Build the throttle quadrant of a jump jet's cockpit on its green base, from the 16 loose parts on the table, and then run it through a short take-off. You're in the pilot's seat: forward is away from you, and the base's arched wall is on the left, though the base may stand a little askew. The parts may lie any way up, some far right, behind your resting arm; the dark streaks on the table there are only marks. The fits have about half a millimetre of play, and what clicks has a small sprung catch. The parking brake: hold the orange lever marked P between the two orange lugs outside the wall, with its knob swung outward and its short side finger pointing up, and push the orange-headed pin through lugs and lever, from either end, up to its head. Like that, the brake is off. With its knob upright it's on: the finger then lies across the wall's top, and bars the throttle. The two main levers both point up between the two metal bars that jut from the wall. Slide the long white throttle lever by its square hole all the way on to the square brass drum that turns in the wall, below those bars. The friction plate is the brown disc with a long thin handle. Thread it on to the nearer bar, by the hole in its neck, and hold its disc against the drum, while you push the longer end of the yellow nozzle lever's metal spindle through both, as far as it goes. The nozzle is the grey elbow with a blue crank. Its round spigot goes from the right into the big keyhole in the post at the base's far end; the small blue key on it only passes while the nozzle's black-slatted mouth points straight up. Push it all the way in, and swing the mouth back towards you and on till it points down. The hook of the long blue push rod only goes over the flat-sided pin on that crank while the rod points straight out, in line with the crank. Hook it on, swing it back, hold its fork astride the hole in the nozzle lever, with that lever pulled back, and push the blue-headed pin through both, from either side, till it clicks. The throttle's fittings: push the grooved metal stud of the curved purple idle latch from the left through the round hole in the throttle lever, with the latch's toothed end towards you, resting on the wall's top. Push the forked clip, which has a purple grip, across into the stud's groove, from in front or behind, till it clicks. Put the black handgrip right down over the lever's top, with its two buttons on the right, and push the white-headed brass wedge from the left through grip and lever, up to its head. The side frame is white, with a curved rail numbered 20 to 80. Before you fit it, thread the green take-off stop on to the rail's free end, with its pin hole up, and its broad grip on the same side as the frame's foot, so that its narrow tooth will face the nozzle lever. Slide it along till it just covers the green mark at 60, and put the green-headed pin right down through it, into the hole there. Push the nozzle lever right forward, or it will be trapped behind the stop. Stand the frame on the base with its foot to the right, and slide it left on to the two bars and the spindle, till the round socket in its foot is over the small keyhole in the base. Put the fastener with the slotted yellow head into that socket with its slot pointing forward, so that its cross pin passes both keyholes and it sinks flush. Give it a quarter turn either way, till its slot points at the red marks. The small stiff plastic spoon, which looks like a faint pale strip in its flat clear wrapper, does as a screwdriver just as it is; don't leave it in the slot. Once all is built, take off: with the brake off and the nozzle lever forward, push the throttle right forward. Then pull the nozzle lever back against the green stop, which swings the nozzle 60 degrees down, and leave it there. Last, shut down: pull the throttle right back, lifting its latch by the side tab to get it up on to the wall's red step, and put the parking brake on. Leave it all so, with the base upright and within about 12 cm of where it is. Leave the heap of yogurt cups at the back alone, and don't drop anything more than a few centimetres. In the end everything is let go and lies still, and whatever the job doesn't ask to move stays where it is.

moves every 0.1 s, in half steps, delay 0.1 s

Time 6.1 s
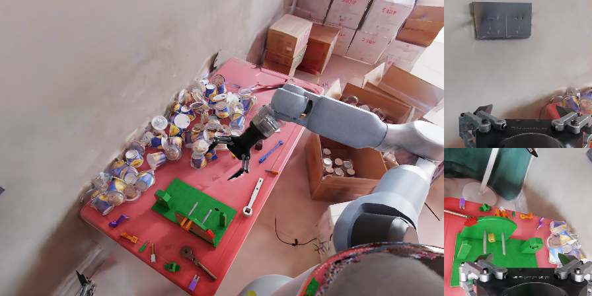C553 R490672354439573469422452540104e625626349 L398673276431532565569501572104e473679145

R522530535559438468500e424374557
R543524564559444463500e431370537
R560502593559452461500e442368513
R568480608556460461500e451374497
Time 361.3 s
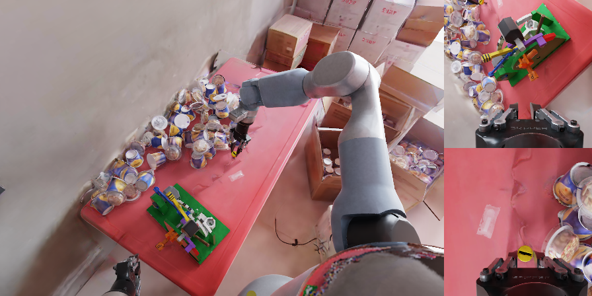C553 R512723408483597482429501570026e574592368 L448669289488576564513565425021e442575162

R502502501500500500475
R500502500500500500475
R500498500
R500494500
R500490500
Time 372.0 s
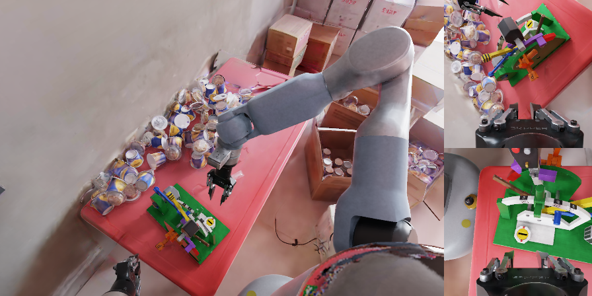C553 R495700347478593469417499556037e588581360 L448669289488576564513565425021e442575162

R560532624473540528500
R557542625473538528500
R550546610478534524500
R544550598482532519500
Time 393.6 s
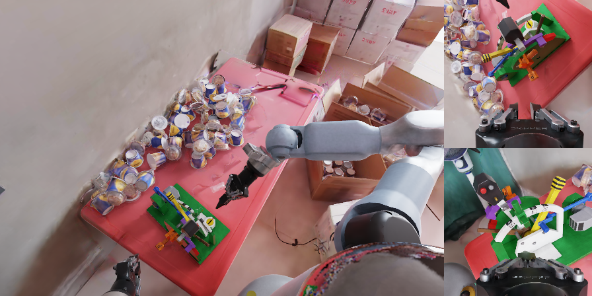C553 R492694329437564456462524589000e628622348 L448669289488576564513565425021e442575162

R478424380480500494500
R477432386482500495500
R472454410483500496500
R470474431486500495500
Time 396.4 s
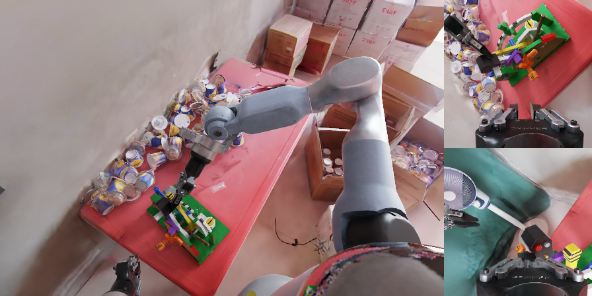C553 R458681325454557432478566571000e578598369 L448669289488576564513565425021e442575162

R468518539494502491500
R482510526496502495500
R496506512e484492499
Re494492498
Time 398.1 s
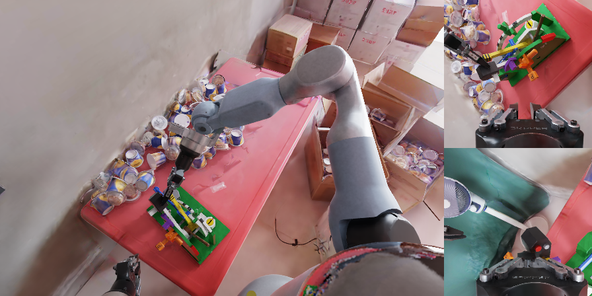C553 R453684331456557431480569569000e561588367 L448669289488576564513565425021e442575162

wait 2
R508492503
R518482505503500499500
R521478505
R518478503e507464486
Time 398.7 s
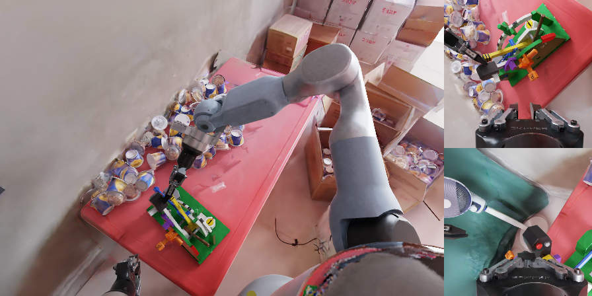C553 R455681332455557431481569570000e563586366 L448669289488576564513565425021e442575162

R512490504e496470488
R506498502
hold
hold
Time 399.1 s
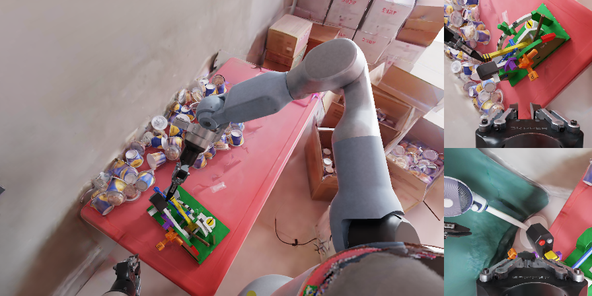C553 R456680333455558431481569570000e564583365 L448669289488576564513565425021e442575162

hold
R494486508
R489470519498502499500
R475474543499504497500
R465484558498504496500e440480485
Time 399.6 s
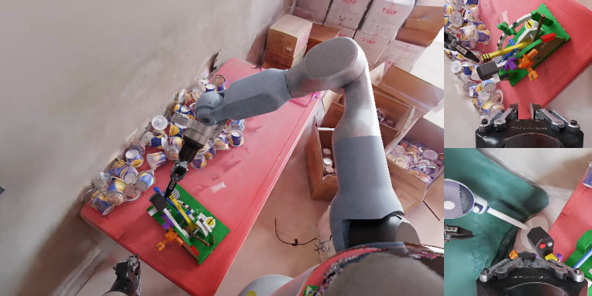C553 R454676336456557431482570569000e561582364 L448669289488576564513565425021e442575162

R465516561498506496500e426492488
R475546561501506496500
R492564540499504494500
R497566522
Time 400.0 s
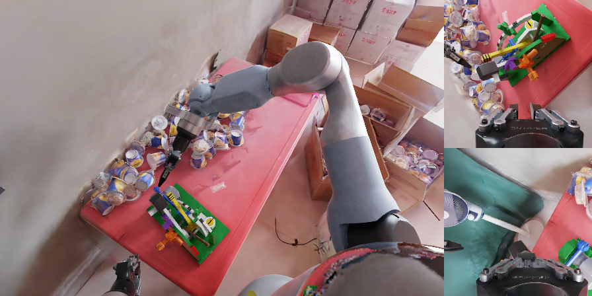C553 R449682346455557431486571569000e551583363 L448669289488576564513565425021e442575162

R508554498e476514500
R520542485e488500496
R523530482
R517522485
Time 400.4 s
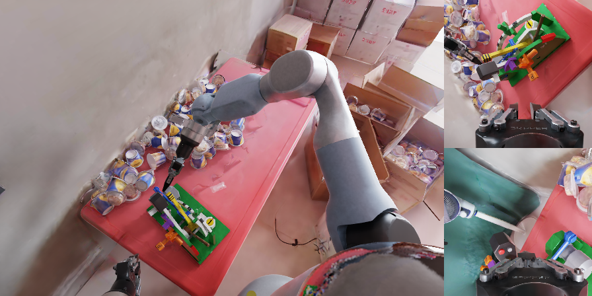C553 R452691345455557431486571569000e547586364 L448669289488576564513565425021e442575162

R508512491
R505506496
hold
hold
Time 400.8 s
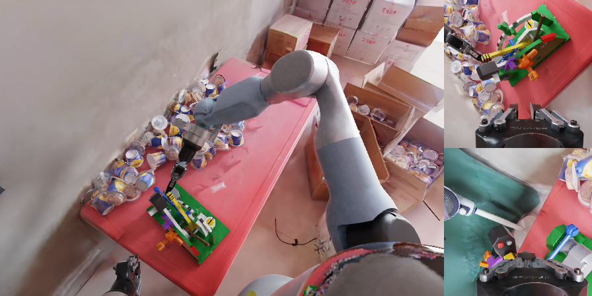C553 R453692344455557431486571569000e549585364 L448669289488576564513565425021e442575162

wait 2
R511490491
R523478482
R528468473
R532468468
R536472466
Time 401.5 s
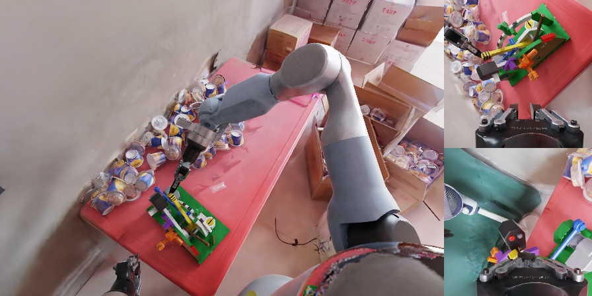C553 R458687339455557432487571569000e555581363 L448669289488576564513565425021e442575162

R537474465e532462486
R538478463e530464484
R538482463
R538484463
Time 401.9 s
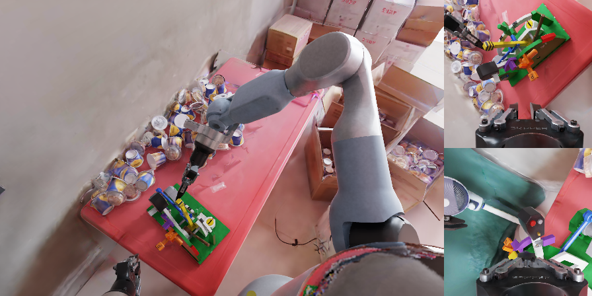C553 R465683333455557432487571569000e562575361 L448669289488576564513565425021e442575162

R539488461
R534492465
R531494470
R517496483
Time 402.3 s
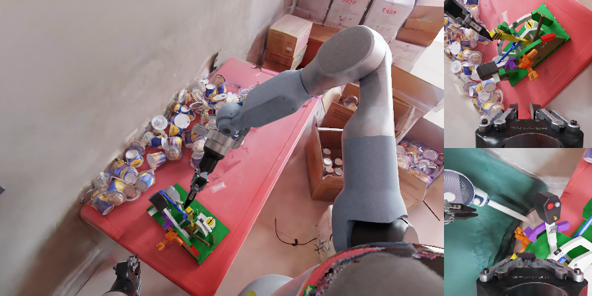C553 R472682326455557432487572569000e568573360 L448669289488576564513565425021e442575162

R506498495
hold
Re495492497
R501500498
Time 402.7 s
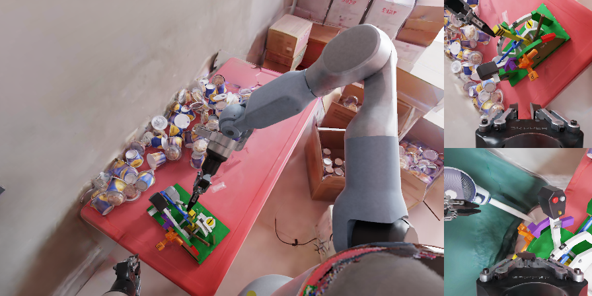C553 R473682326455557431487572568000e570572359 L448669289488576564513565425021e442575162

R503500495e507498497
R505500493
R507498493
R507498493
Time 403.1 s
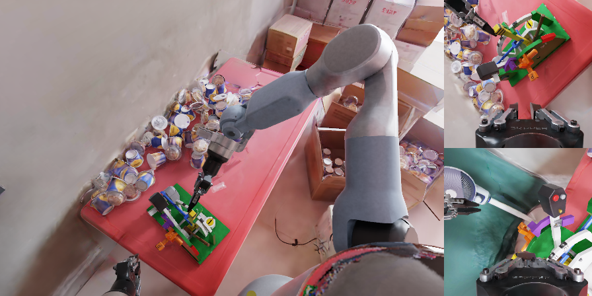C553 R474682325455557432487571569000e570572359 L448669289488576564513565425021e442575162

R506500495
R500500500
hold
hold
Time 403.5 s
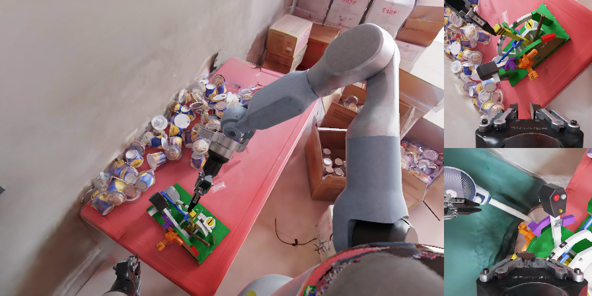C553 R474682325454557432487571569000e571572359 L448669289488576564513565425021e442575162

hold
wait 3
R500494510
R499488519
R496486524
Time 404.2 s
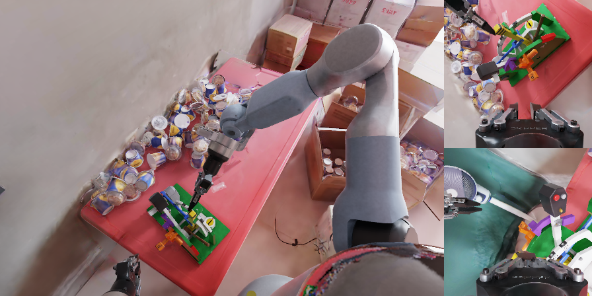C553 R474681326456557431486572568000e571572359 L448669289488576564513565425021e442575162

R496486524
R499492516
R499496509e496492495
R498500503e493492495
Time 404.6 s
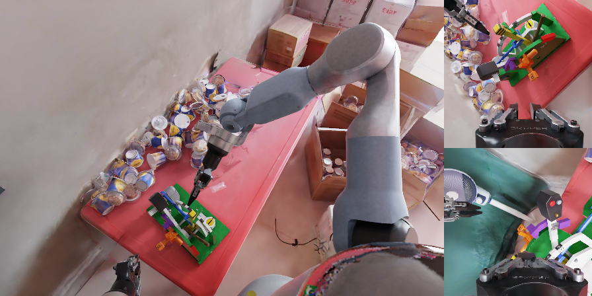C553 R474679329456557431486572568000e571571359 L448669289488576564513565425021e442575162

R497498505
R498498503
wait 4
R499478502
R499460502
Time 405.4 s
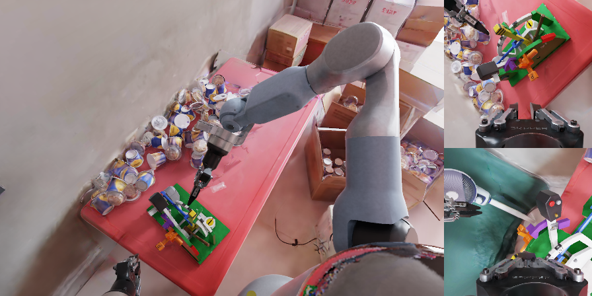C553 R474678329455557431487572569000e570570358 L448669289488576564513565425021e442575162

R476452510
R456456521
R418478541e416490491
R394500555e381508496
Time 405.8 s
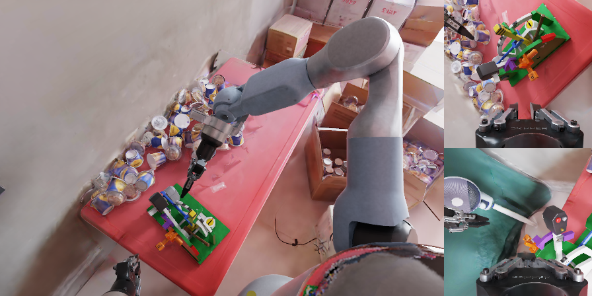C553 R465669333455556431486572568000e564569356 L448669289488576564513565425021e442575162

R392526557503502499500
R402538554
R418550538
R425558531e411556499
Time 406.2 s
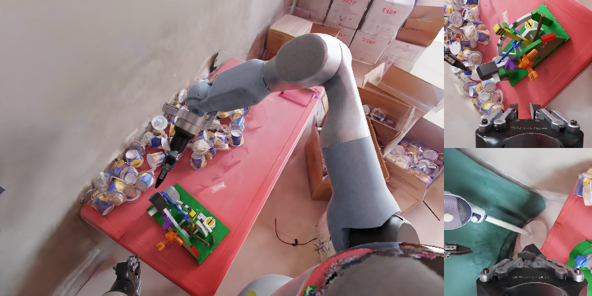C553 R445676342455557432487571569000e544575357 L448669289488576564513565425021e442575162

R460558511e439540497
R490556498
R511542491
R516530484
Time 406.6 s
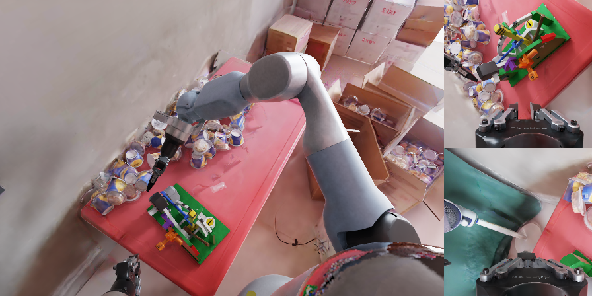C553 R440686342455558432487571569000e535581357 L448669289488576564513565425021e442575162

R511516491
R505506496
hold
hold
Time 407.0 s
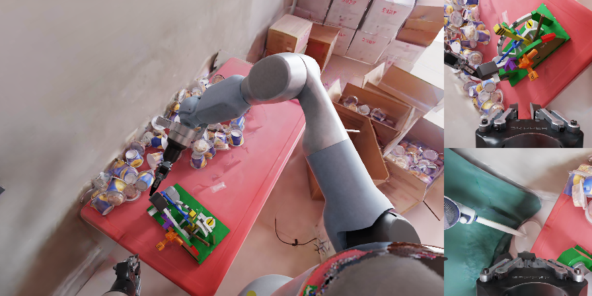C553 R441688341455557432487571569000e536581357 L448669289488576564513565425021e442575162

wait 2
R513494492
R523486482
R532472471
R537464465
R543464459
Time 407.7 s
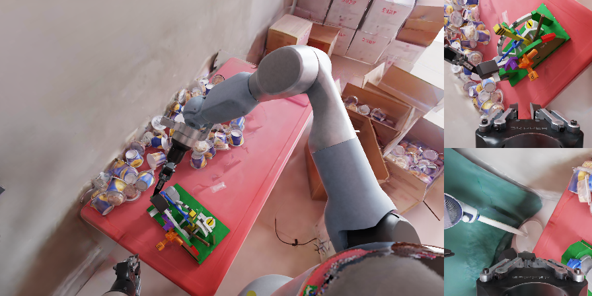C553 R447683337454558432487571569000e541576356 L448669289488576564513565425021e442575162

R544468458
R546474454
R547478453
R550484452
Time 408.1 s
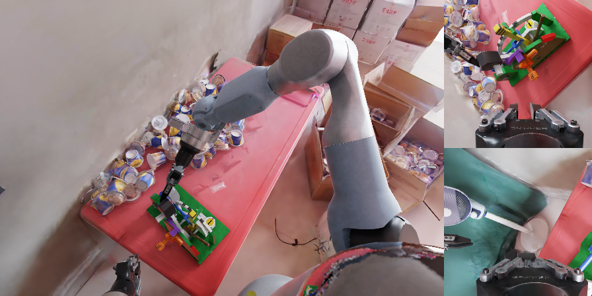C553 R455677329454557432487571569000e550568354 L448669289488576564513565425021e442575162

R550488452
R553492452
R553496452
R544500458
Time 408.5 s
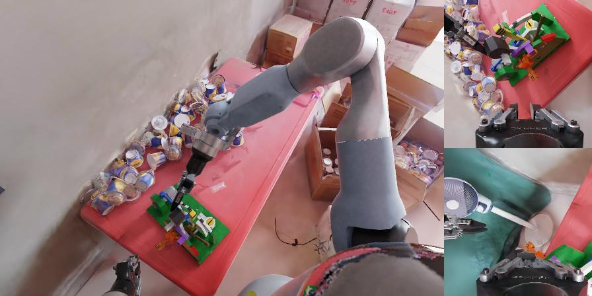C553 R465675320454557432487571569000e558564353 L448669289488576564513565425021e442575162

R537502465
R521502480
R510502492
hold
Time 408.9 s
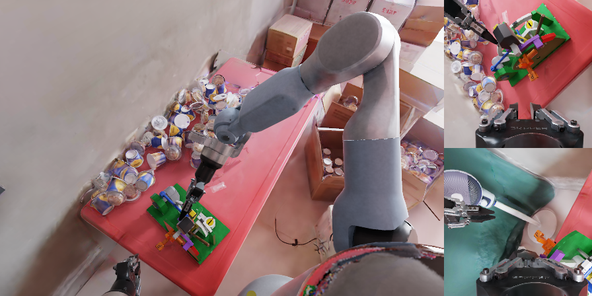C553 R469675316454557432487572569000e562562352 L448669289488576564513565425021e441575162

hold
L512514504504504491479
L525528505508508479479
L535542505516510460488
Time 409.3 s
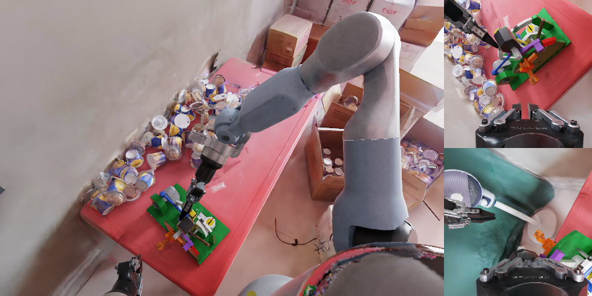C553 R469676316454557432487571569000e562562352 L451671290496575566515566427000e440579160

L541546507523512445500
L537550503524502437500
L533548506524496437500
L533550508524488437500
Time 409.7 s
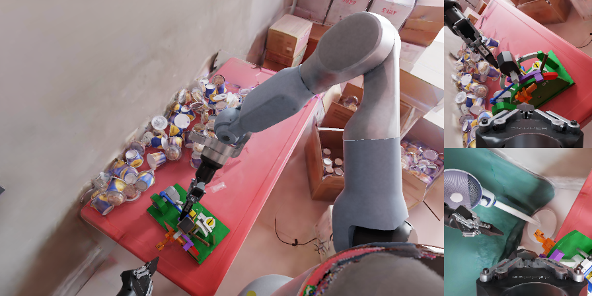C553 R469676316455557432487571569000e562562352 L460678292528554579540568439000e435594157

L532556510522482437500e471586514
L534564514516480445500e468584529
L531564522514478451500
L529560525507486469500
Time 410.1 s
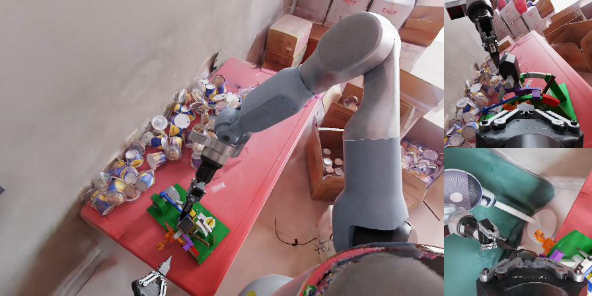C553 R469676316455557432487571569000e562562352 L466688296533528590573553457000e429609162

L519558525500494486500
L514532529
L511522527
L508514527
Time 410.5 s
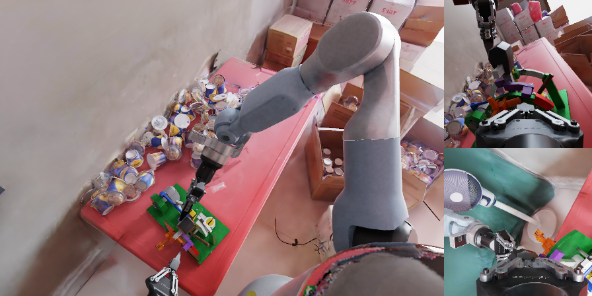C553 R469676316455557432487571569000e562562352 L470696301532526591577548459000e425616171

L508512527e494520523
L510500514e499514504
L512490501
L515482493
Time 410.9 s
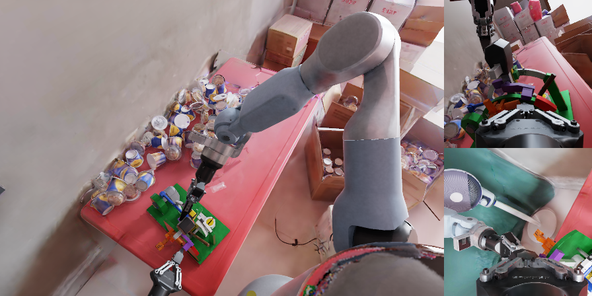C553 R469676316455557432487571569000e562562352 L471697304532526591577548459000e424618174

L516478491
L510486492
L505496496
hold
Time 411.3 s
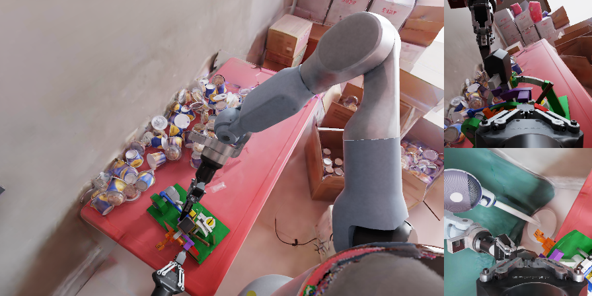C553 R469676316455557432487571569000e563562352 L473694303532526591577548459000e425617172

hold
R503500495 L505504496
R508500491 L510508492
R515502486 L511512491
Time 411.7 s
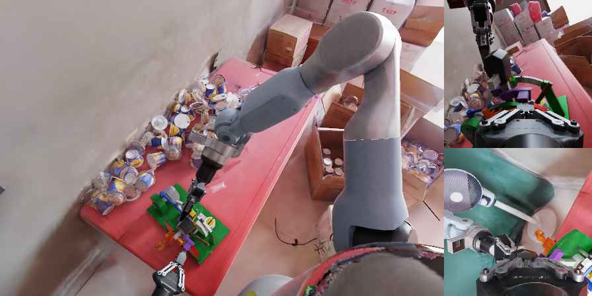C553 R470676315455557432487571569000e563562352 L474694303532526591577549459000e425618172

R519504484 L512514489
R520506482 L511514488
R520506482 L511514488
R517506483 L506508495
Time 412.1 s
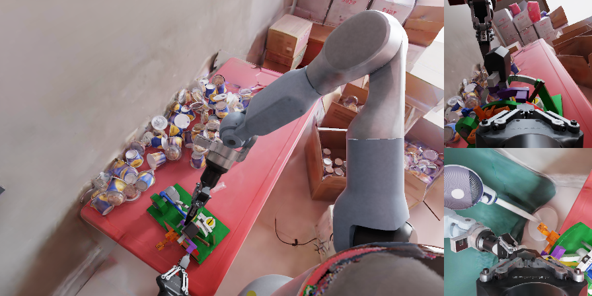C553 R474677312455557432487571569000e565561351 L476697301532526591577549459000e425619171

R516506484 L501504498
R508504491
R502500497
hold
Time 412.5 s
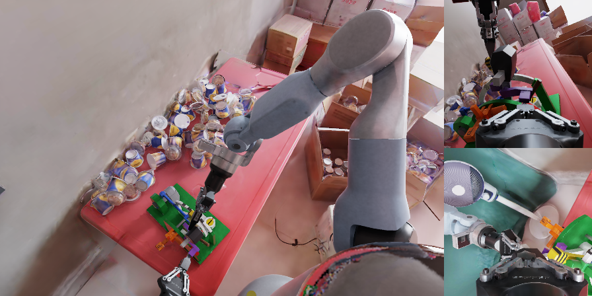C553 R476677310455557432487572569000e567561351 L477697300532526591577549459000e425620171

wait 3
R505504496 L495504504
R511506491 L489510505
R519508484 L488504492
R521510480 L489494478
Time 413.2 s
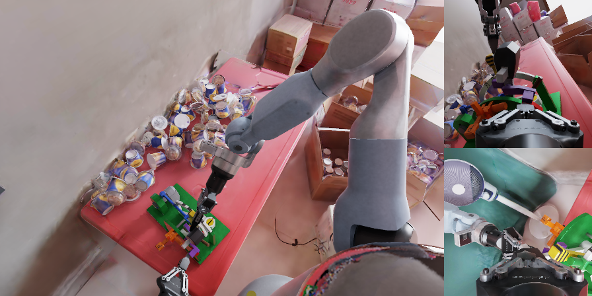C553 R478678308454557432487571569000e568561351 L475698300532526591577548459000e425619171

R521510480 L491492472
R517508483 L493490475
R510504490 L497494486
R505500496 L501496496
